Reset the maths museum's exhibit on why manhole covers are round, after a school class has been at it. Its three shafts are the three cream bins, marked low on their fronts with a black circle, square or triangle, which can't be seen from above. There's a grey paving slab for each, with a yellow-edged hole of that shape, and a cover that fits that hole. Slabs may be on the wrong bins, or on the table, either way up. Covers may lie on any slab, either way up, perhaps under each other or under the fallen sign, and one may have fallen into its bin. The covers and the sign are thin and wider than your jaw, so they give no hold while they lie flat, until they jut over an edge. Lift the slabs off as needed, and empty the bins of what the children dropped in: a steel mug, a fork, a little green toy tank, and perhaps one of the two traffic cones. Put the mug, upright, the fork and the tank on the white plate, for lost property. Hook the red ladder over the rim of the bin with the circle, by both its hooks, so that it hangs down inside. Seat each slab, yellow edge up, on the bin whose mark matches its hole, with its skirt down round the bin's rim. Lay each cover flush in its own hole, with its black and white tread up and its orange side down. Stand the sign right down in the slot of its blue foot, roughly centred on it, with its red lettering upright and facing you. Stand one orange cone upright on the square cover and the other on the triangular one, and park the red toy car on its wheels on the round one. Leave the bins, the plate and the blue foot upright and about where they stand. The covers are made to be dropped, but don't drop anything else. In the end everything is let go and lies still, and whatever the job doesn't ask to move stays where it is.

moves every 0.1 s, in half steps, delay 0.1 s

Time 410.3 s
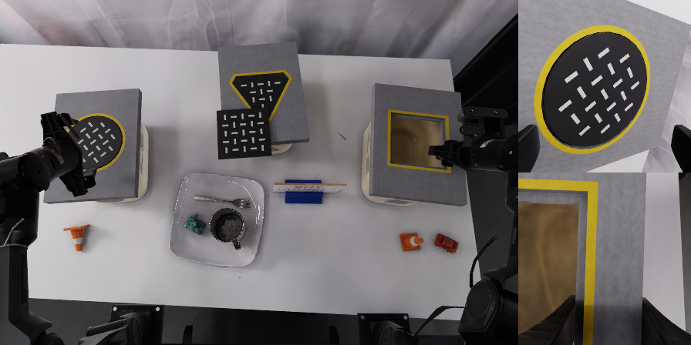C574 R607674311504593536599501485045 L404659313489584553479446582100

R500526500
R500528500
R500530500
R500530500
R500526500
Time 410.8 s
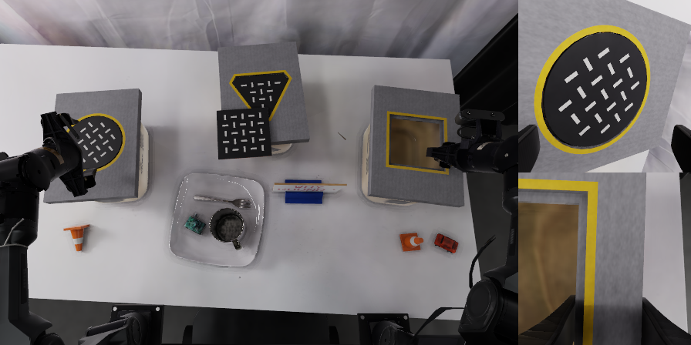C574 R607677311505593537599501485045 L404659313489584553479446582100

R500522500
R500518498
R500518498
R498518498
R498514500
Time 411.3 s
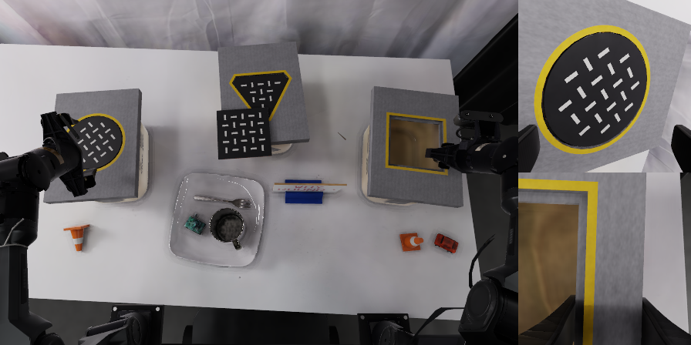C574 R607678311505593536599501485045 L404659313489584553479446582100

R500510500
R500504500
R500504500
R500504500
R500504500
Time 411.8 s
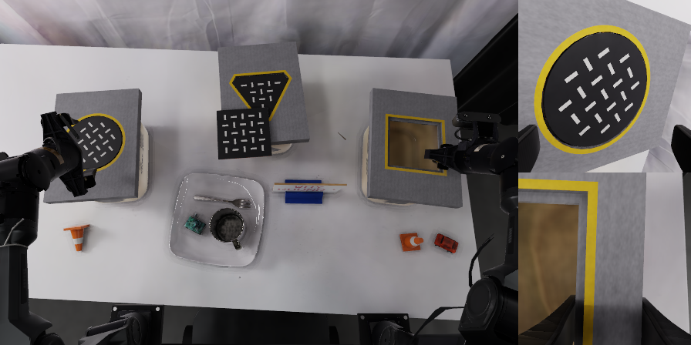C574 R607679311505593536599500485045 L404659313489584553479446582100

R500504500
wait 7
R498502500500500502520
R498502500500500500520
R498502500500500500517
R500496498
R500492498
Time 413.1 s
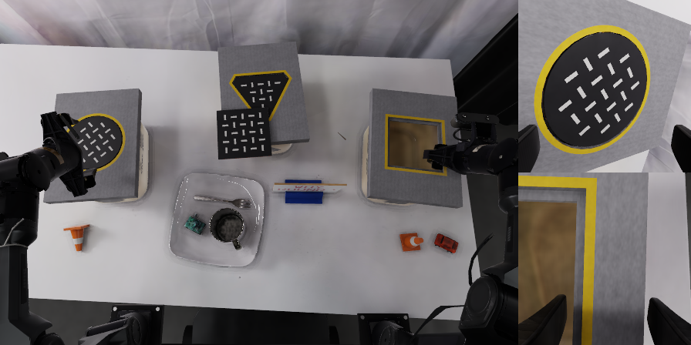C574 R607680311504593536599501485063 L404659313489584553479446582100

R500492498
R500492498
R500492498
R500494498
R498494498
R500496498
R500498500
hold
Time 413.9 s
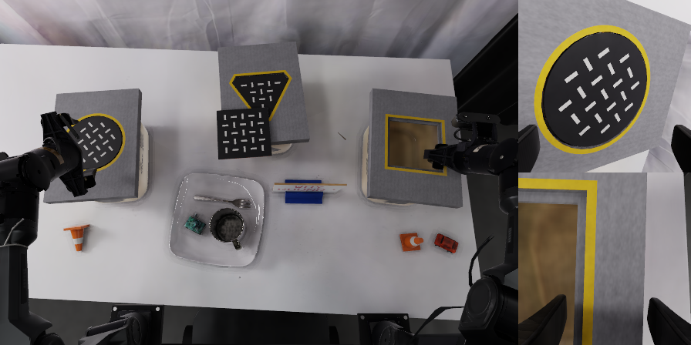C574 R607680311504593536599501485063 L404659313489584553479446582100

hold
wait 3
R498474500
R498450500
R494430498502500502500
R488422499504502502500
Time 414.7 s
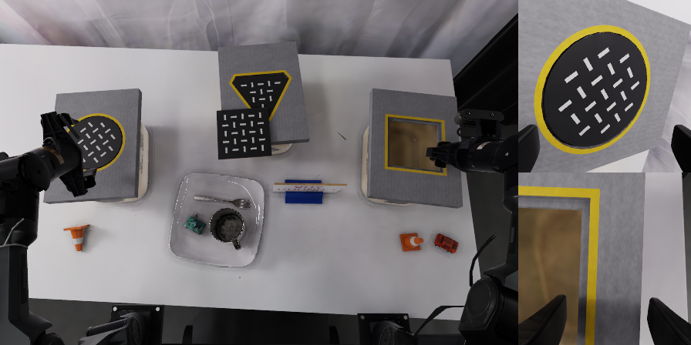C574 R607674312504593537599501486063 L404659313489584553479446582100

R462434500512506509493
R436450505521508517493
R434468507521508517500
R422484512523510521495
R419490514525512523495
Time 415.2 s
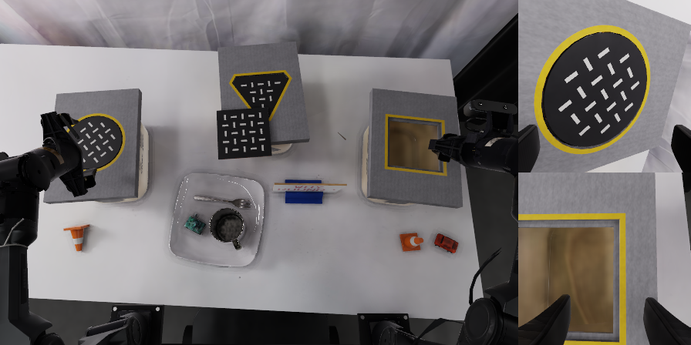C574 R598663311499589546598510482055 L404659313489584553479446582100

R423492514525512523500
R419492514525512525495
R415492514525514527495
R421494514523514527500
R418496512523514529500
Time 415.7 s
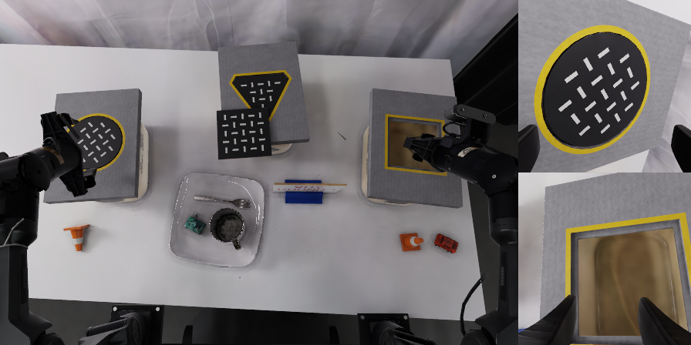C574 R581661313490580559593529478048 L404659313489584553479446582100

R416498512523514529500
R424498510521514527500
R422498510521516529492
R418498508522516531492
R428498505519516527500
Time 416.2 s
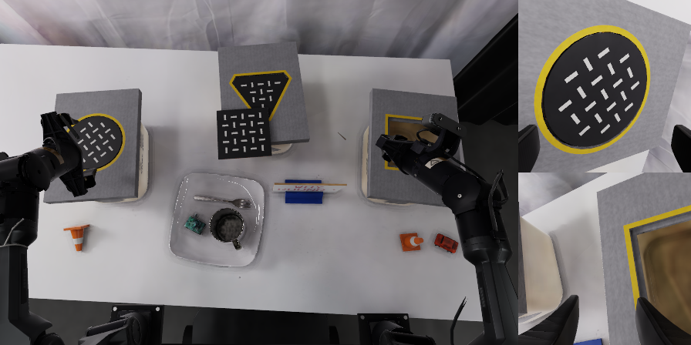C574 R564661314481568571584548475040 L404659313489584553479446582100

R426498504519516529495
R422498502520516531495
R430498503517516529500
R426498502515518529500
R424498498514518531500
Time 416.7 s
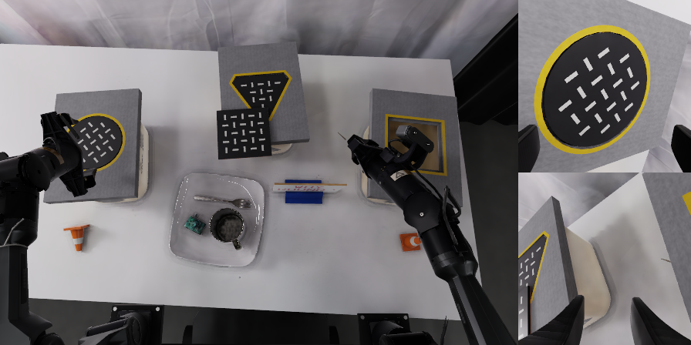C574 R547660314475556579571566476036 L404659313489584553479446582100

R430498497513518529500
R430500495511518529494
R428502493512520531494
R432506493511520529500
R430512491509520530500
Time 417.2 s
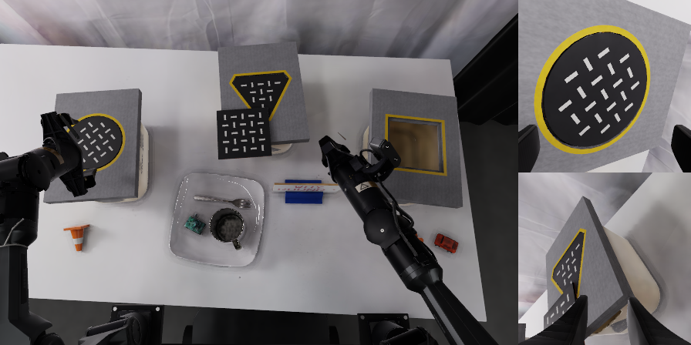C574 R530658312474543586551582474030 L404659313489584553479446582100

R427512489509520526500
R431512489507520526500
R433516487507524528500
R431514487507526528500
R439508491509524524500
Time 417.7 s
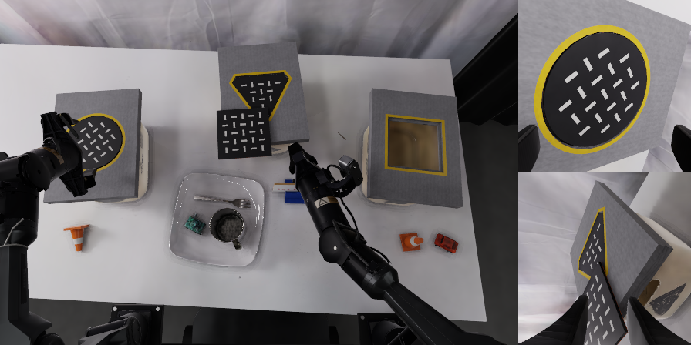C574 R514661309477534591532591474030 L404659313489584553479446582100

R437510491509524524500
R435516489509526526500
R448518492507524522500
R451526490507522520500
R460530492507520516500
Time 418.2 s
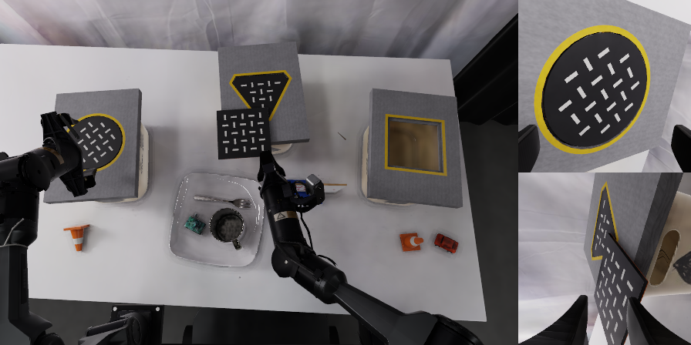C574 R499663307484527595513596475030 L404659313489584553479446582100

R466530494507520514500
R472526493504516510500
R482518495504512508500
R488516495504510506500
R492516496504510504500
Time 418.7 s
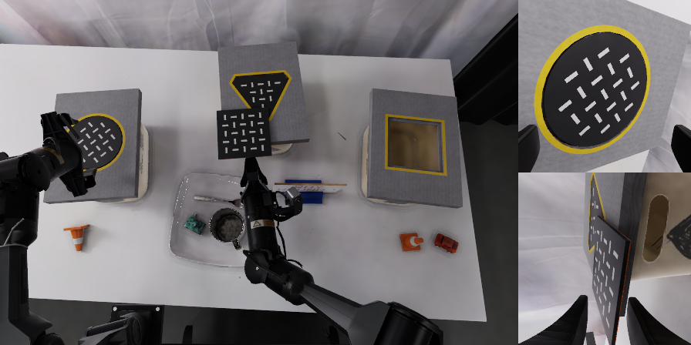C574 R492668305490524597503597477030 L404659313489584553479446582100

R494516496502510502500
R494516496502508502500
R494516496502508502500
R494516496502508502500
R496516496502506502500
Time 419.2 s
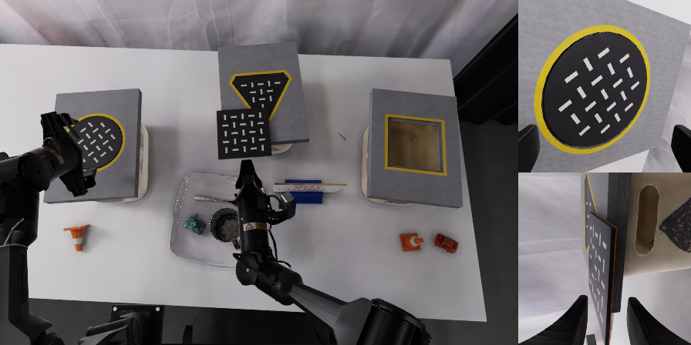C574 R490670305493523597499597477030 L404659313489584553479446582100

R500512496
R504506498
R504504500
R506502500504504496500
R506502500504504496500
R506504500
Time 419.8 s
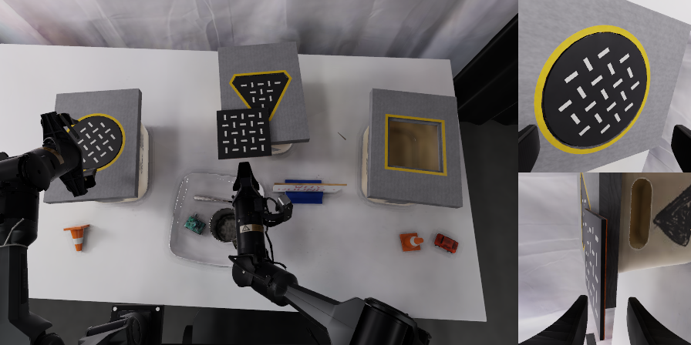C574 R489671304494522597498597477030 L404659313489584553479446582100

R504504500
hold
hold
hold
hold
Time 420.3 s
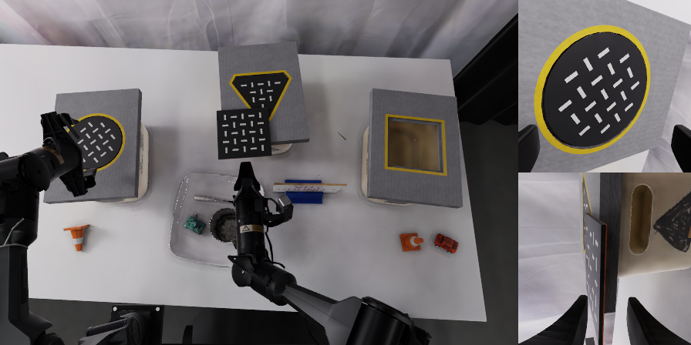C574 R490672304496521598499598478030 L404659313489584553479446582100

R499502518
R498502532
R496502538
R498502532
R495502528
R493502526
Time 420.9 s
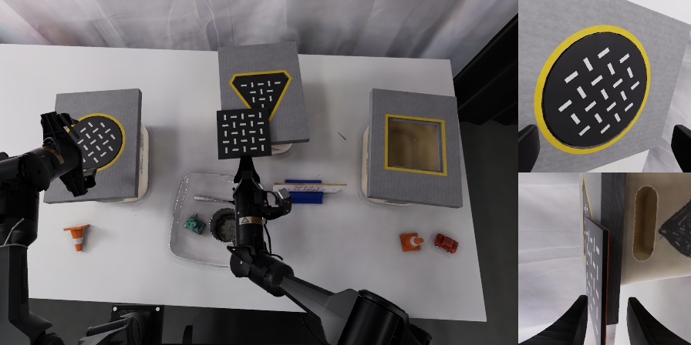C574 R490672309497521598498598479030 L404659313489584553479446582100

R493502524
R493502524
R493502522
R493502522
R493500520
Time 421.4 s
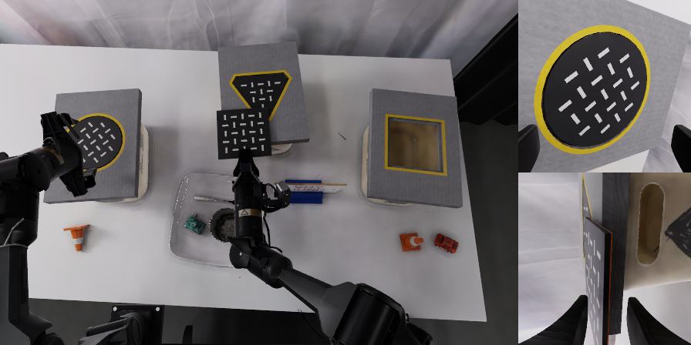C574 R489673313497521598498598479030 L404659313489584553479446582100

R495500516
R494500510
R496500506
R496500506
R496500506
R496500504
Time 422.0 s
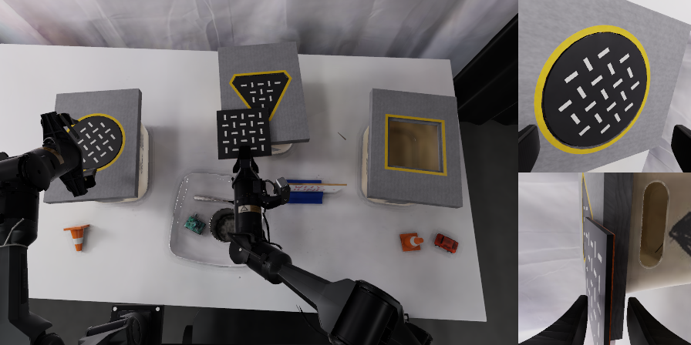C574 R489673315497522598498598478030 L404659313489584553479446582100

R496500504
hold
hold
R500486502
R500476502
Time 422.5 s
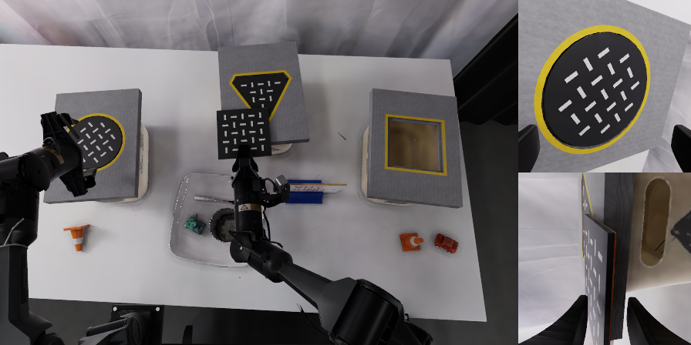C574 R489673315495522597499598478030 L404659313489584553479446582100

R500466502500502500492
R504458500500502502492
R506468500500502504490
R506482498500502504493
R504490500
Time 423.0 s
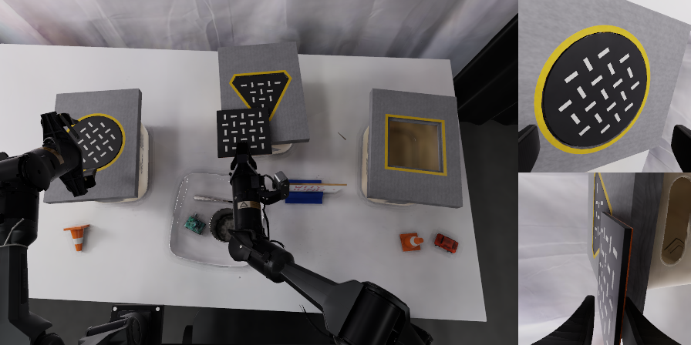C574 R488668316495521598501598479017 L404659313489584553479446582100

R504492500
R504492500
R504492500
R504492500500502504484
R504494500500502502484
R502496500
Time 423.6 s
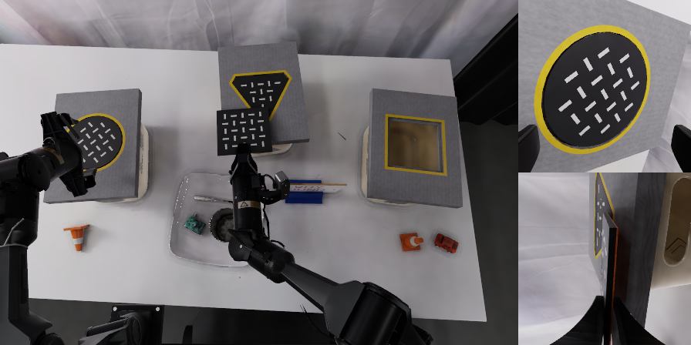C574 R488667316495521598499598479005 L404659313489584553479446582100

R502504498
hold
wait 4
R502480498 L491502488502494496500
R502458498 L485504479502488490500
R530458503498496502496 L476506463503478484491
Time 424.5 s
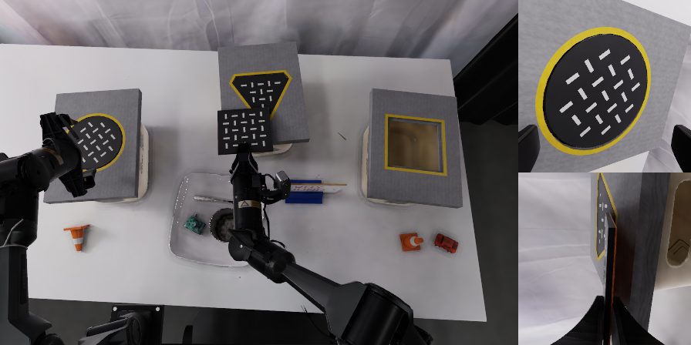C574 R489666316497522597500598478005 L402660312489584553477446581100

R555462509496492506496 L472506453505472480491
R557478511496492506496 L478506461503476482495
R563486511496492504496 L478506463505478484493
R566488507496490504496 L478506463505476484493
R574484506494488504496 L476508457505474482500
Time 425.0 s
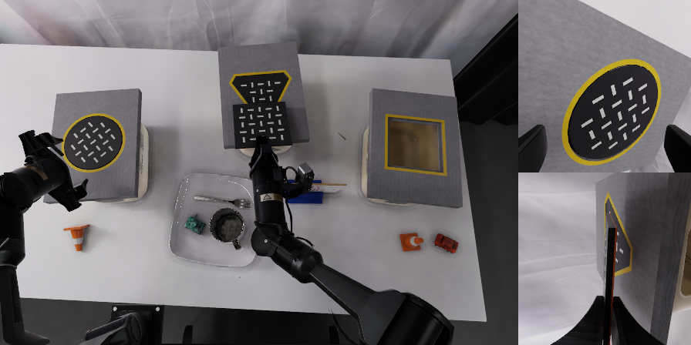C574 R502660317493525596496597474005 L397661303490585552458449575085

R554486505498490504496 L483506471503480486500
R554486503498490502496 L485508473505480486493
R560488501496490504496 L482510469505478486493
R574486502494492504496 L480512463505476484500
R556488503496494502496 L485508473503480488500
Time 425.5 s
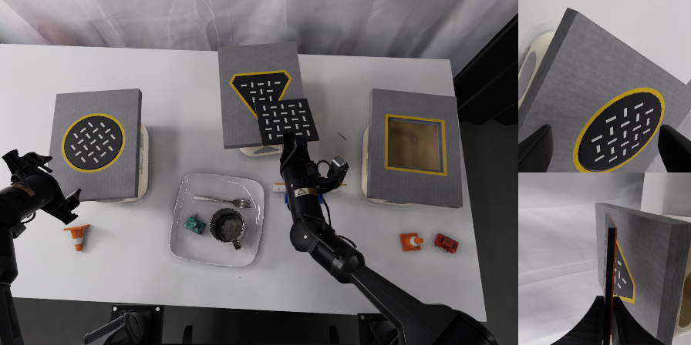C574 R517658318488529595494595471005 L392663296490584553443452566079

R558488499496494502496 L485510473505480488492
R564490497494494502496 L482514469505478486492
R578488496494494502496 L478518465505474484500
R558490497496496500496 L483514475505480488500
R558490495494498500496 L485516475505480488493
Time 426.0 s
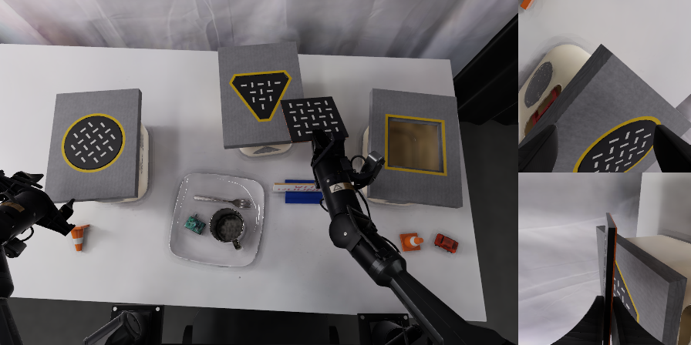C574 R531655319486531594492594467005 L389665290489584553429456555072

R566490495492500500496 L483518471505478488493
R580488494492500500496 L480522465505474486500
R562490493494500498496 L485516475504480490500
R562492491492502496496 L487520475503480488492
R568492491490504494496 L485524471505478488492
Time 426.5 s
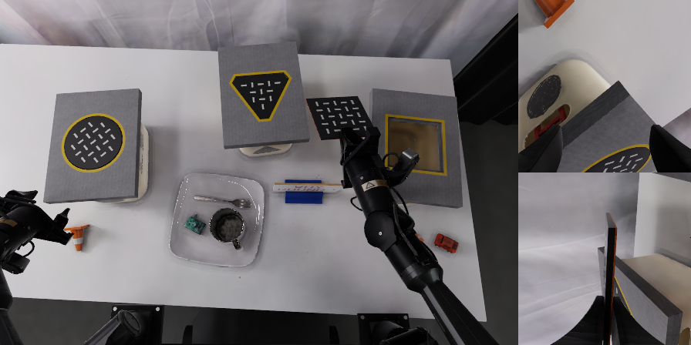C574 R545652318487535593490592463005 L385669284488584553419461544062

R582488490490506496496 L482530467505474484500
R562488491494504496496 L487522475505480488500
R562484491494506494496 L489526477503482488500
R570482491492508494496 L491534474503480488500
R584478490490512494496 L491542472503476484500
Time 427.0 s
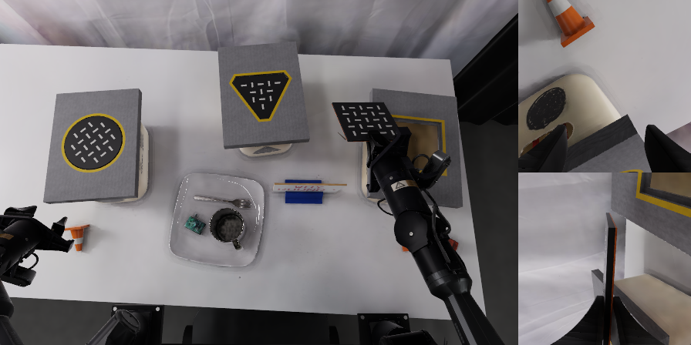C574 R559651316493543590489590457005 L383675277488584553410469530058

R564480493494510494496 L491532478503482488500
R564484491492512492496 L493536480503482488500
R572486489490514490496 L493544478501480484500
R587486486488518491496 L493556474501476480500
R570486489492514492496 L495546482501482484500
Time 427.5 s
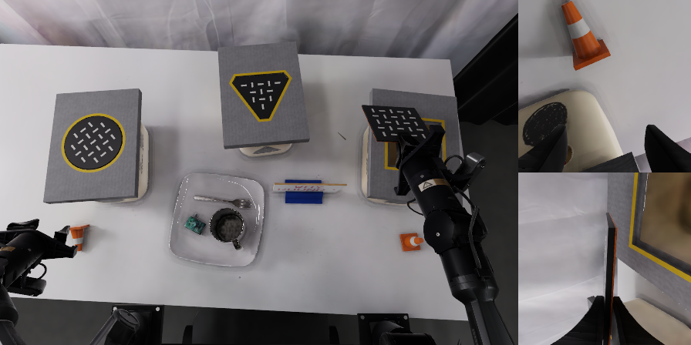C574 R574649314503550587489586451005 L381682272489584552404477516058

R566500489492514492496 L497556478499478482500
R564512489492514492496 L497562474499474480500
R558514491492514492496 L499560476499476480500
R538522496494508494496 L499554478499478482500
R520528499496504496496 L499548480499480484500
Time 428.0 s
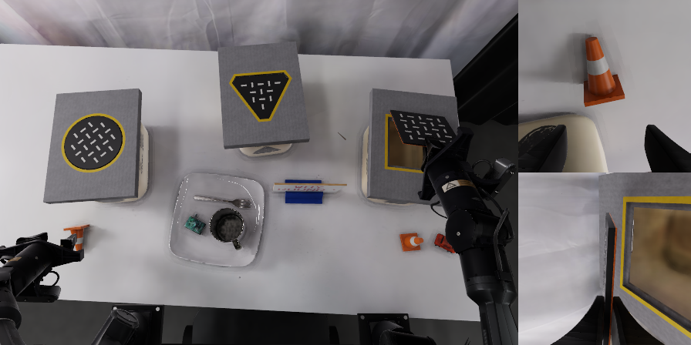C574 R586651312513553584488584448005 L381692268491586551401488502058

R510532502 L499544482499482484500
R506530504 L501540484499484486500
R506522506 L501532488499488488500
R506512506 L504528490498490490500
R506506504 L504524490498492492500
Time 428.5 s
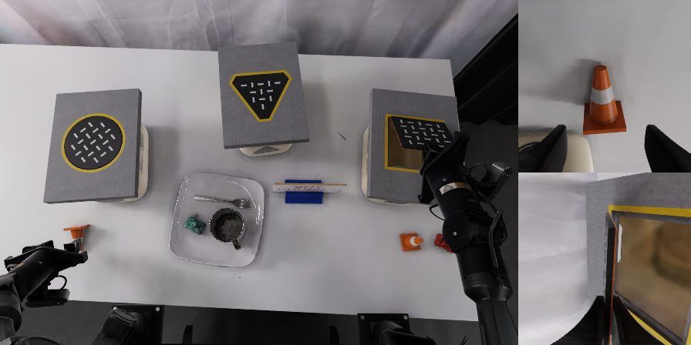C574 R586656312513555582489584446005 L380698265492586550400495493058

R506504504 L504526490498490492500
R506502504 L504526490498490490500
R504502504 L504526490498490490500
R504502504 L506518492500494492500
R504502504 L506514494500496494500
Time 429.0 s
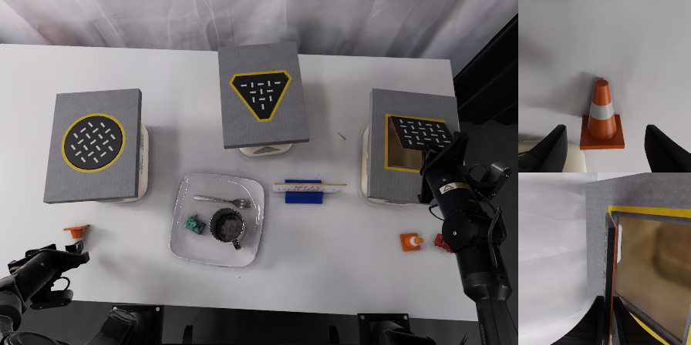C574 R587656312513555583489584447005 L380701263493587548401498488058

R504502502 L506510496
L506510498
L506510498
L506510498
L506508498
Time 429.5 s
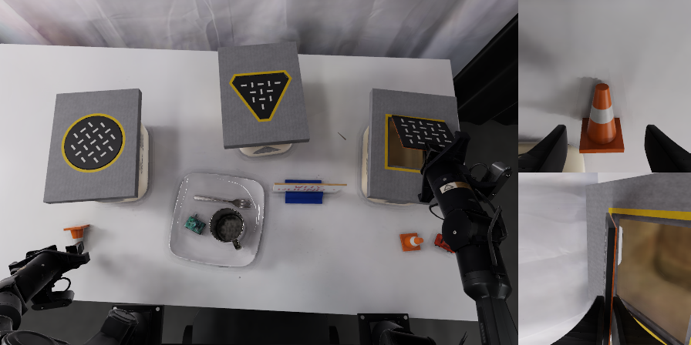C574 R587656312514554583488584447005 L380702263493587548401499487058

L504504498
hold
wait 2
R498508504498498500496
R498514508498498498496
R498512508
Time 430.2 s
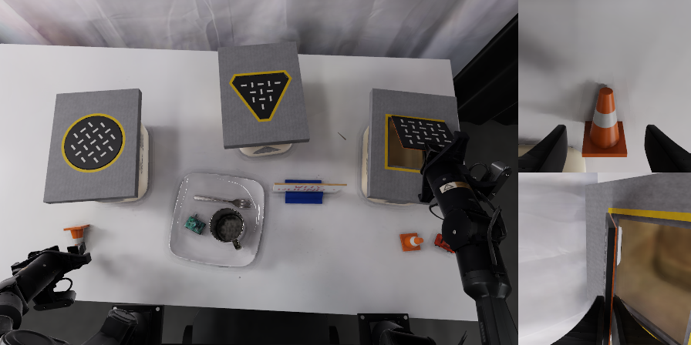C574 R587657313514555582489583446005 L381703263494587548401500487058

R498512504
R496512502
R496514500
R494514504
R494514508
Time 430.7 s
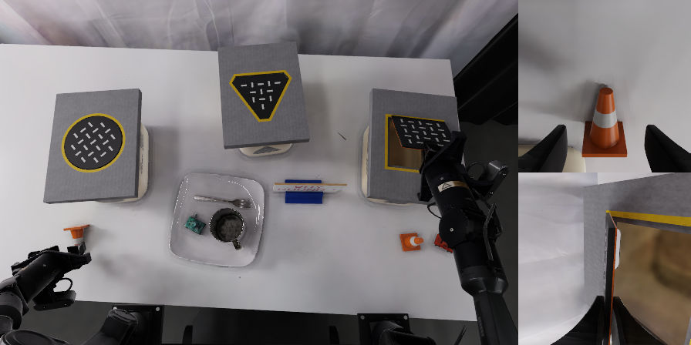C574 R588658313515554583490584447005 L381703263494587548401500487058

R494512506
R492512502
R492512500494496502496
R492512500494496502496
R492512498494496502496
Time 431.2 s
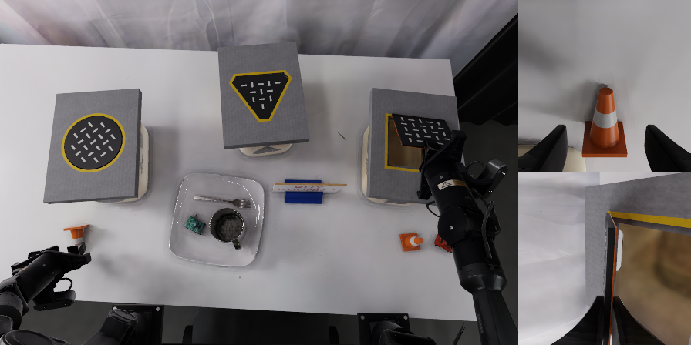C574 R588658314515553584491585448005 L381703263494587548401500487058

R492512498494498502496
R492510498494498502496
R492510498494498502496
R494510496
R496510496
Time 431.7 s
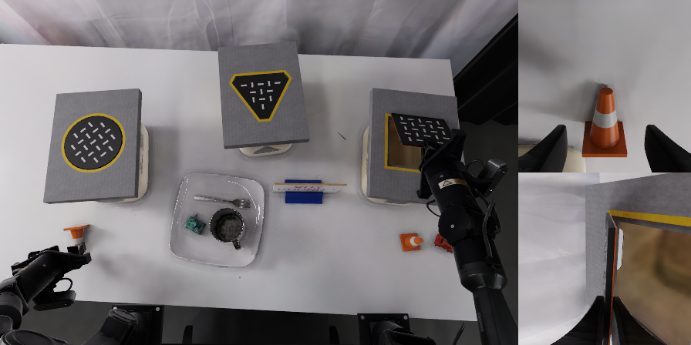C574 R588658315514553583490585448005 L381703263494587548401500487058

R496510496
R498508496
R498506498
R498506498
R498506498
R498506498
R498506498
R498506498
R498504498
R498504498
R498504498
R500504498
R500504498
R500504498
R498504498
R498496498
R498488496
R496486492
R493486488
R496488490
